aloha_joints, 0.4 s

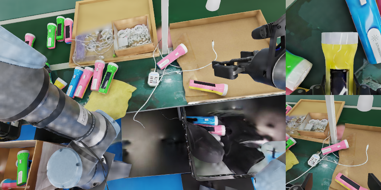R joints -44 -58 -133 -33 87 12, 397 -103 343, 53 48 -70, 58 -81 -12, 88. L joints -20 -93 -134 -43 86 91, 277 617 44, 6 -3 -100, -36 -93 1, 42. Camera 77 -1 776, 35 21 -91, 26 -96 -12
[-0.354, -1.629, -2.334, -0.755, 1.502, 1.580, 0.48, -0.768, -1.011, -2.327, -0.576, 1.521, 0.205, 1.00]

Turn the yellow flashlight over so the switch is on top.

[-0.481, -1.500, -2.199, -1.055, 1.535, 1.064, 0.16, -0.663, -1.458, -2.349, 0.108, 1.710, 0.012, 1.00]
